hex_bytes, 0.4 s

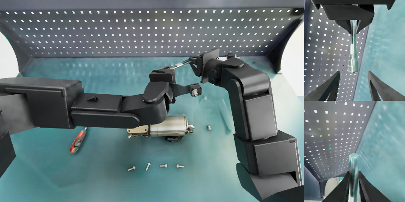R 150 360 387, -44 42 79, 20 91 -37, 15. L 58 347 307, 32 30 90, 20 91 -37, 48. Base. Camera 578, 0 86 51, 100 0 0

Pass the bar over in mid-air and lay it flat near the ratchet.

800800800800800800FFF7DF7FC9A68047F7811874800800800
